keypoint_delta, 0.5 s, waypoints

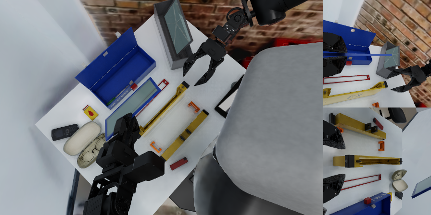R 109 735 253, -57 56 -60, -73 0 69, 52. L -87 563 82, 10 59 80, 63 59 -51, 5. Camera 854, 0 98 19, 100 0 0

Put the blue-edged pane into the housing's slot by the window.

R500500500 L546455596531558407534581409
